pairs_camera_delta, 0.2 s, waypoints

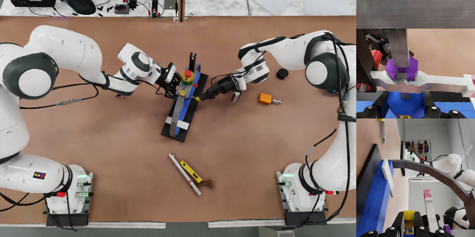R 114 -100 1046, -87 47 -16, -1 -35 -94, 16. L 31 -122 1048, 75 47 47, -34 88 -34, 49. Camera 1046, 0 -36 -93

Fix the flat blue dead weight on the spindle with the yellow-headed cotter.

R: position x=+0 y=+0 z=+0 rotation rx=-0.1 ry=+0.0 rz=+0.1 grip=-16 | L: position x=+2 y=+1 z=-1 rotation rx=+0.0 ry=+0.1 rz=+0.0 grip=-40
